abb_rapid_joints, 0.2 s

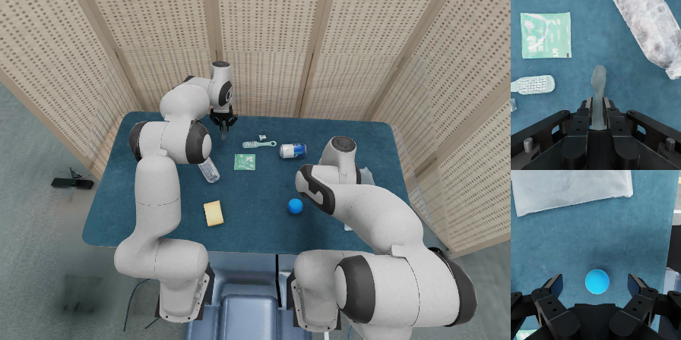R joints 2 -29 0 -167 -1 138 46, 322 -243 174, 0 0 -100, -100 -1 0, 85. L joints -1 41 -8 -87 5 117 123, 660 170 99, -18 1 -98, -4 100 2, 13. Camera -158 -3 1159, 49 1 -87, 6 -100 2
T_ROB_R: MoveAbsJ [1.6,-29.5,-0.3,-167.5,-0.5,137.9,46.4], vmax, fine, tool0;
T_ROB_R: g_MoveTo 84.8;
T_ROB_L: MoveAbsJ [-0.7,40.5,-8.0,-86.9,5.3,116.8,122.8], vmax, fine, tool0;
T_ROB_L: g_MoveTo 13.3;

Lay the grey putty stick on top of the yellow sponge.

T_ROB_R: g_MoveTo 84.6;
T_ROB_L: MoveAbsJ [0.9,28.2,-9.3,-103.0,2.9,119.6,123.5], vmax, fine, tool0;
T_ROB_L: g_MoveTo 0.0;
